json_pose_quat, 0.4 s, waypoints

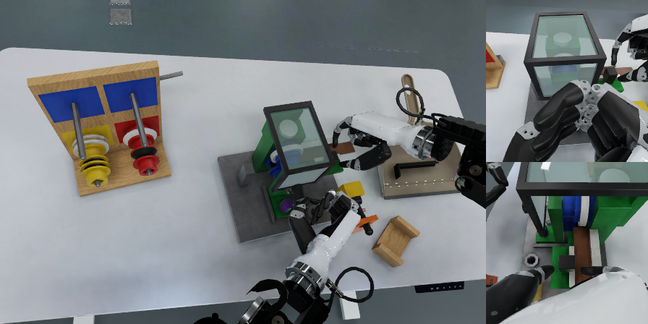R 432 -134 146, -13 63 -77, 98 20 0, 33, tips -34 98 197, -38 154 216, -44 110 161, -64 116 153, -85 122 146. L 331 -47 169, 80 10 -59, 12 -99 0, 0, tips 41 119 192, 43 156 203, 46 120 151, 68 124 144, 89 128 137. Camera 146 195 762, 39 -19 -90, -7 -98 18
{"right": {"position": [0.432, -0.134, 0.146], "rotation": [0.265, -0.594, -0.728, -0.216], "gripper": 0.033, "thumb": [-0.034, 0.098, 0.197], "index": [-0.038, 0.154, 0.216], "middle": [-0.044, 0.110, 0.161], "ring": [-0.064, 0.116, 0.153], "little": [-0.085, 0.122, 0.146]}, "left": {"position": [0.331, -0.047, 0.169], "rotation": [0.028, -0.890, -0.055, -0.452], "gripper": 0.000, "thumb": [0.041, 0.119, 0.192], "index": [0.043, 0.156, 0.203], "middle": [0.046, 0.120, 0.151], "ring": [0.068, 0.124, 0.144], "little": [0.089, 0.128, 0.137]}}

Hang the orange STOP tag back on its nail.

{"right": {"position": [0.412, -0.158, 0.185], "rotation": [0.261, -0.594, -0.730, -0.214], "gripper": 0.038, "thumb": [-0.033, 0.099, 0.196], "index": [-0.038, 0.154, 0.215]}, "left": {"position": [0.331, -0.047, 0.170], "rotation": [0.028, -0.886, -0.055, -0.459]}}
